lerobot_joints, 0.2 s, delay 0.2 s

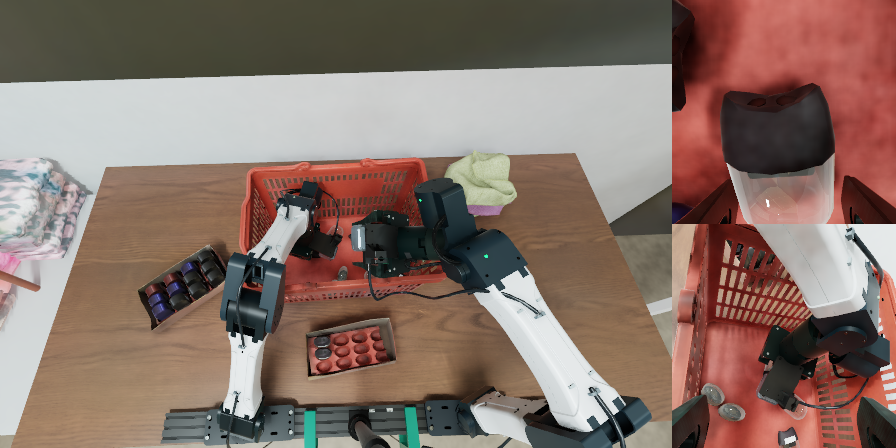R joints 26 85 91 -51 -35 -60, 303 4 336, 27 77 -58, 91 -2 40, 71. L joints -17 132 103 -60 -2 92, 430 133 26, 3 3 -100, -95 31 -2, 51. Camera 46 59 916, 46 -2 -89, -3 -100 0
{"right_j1.pos": 26.3, "right_j2.pos": 84.6, "right_j3.pos": 91.3, "right_j4.pos": -51.5, "right_j5.pos": -34.9, "right_j6.pos": -59.8, "right_grip.pos": 78, "left_j1.pos": -17.5, "left_j2.pos": 131.6, "left_j3.pos": 103.4, "left_j4.pos": -60.4, "left_j5.pos": -2.0, "left_j6.pos": 91.7, "left_grip.pos": 56}

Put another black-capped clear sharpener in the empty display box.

{"right_j1.pos": 26.3, "right_j2.pos": 84.6, "right_j3.pos": 91.3, "right_j4.pos": -51.5, "right_j5.pos": -34.9, "right_j6.pos": -59.8, "right_grip.pos": 79, "left_j1.pos": -17.3, "left_j2.pos": 132.1, "left_j3.pos": 104.1, "left_j4.pos": -60.5, "left_j5.pos": -1.8, "left_j6.pos": 90.5, "left_grip.pos": 54}
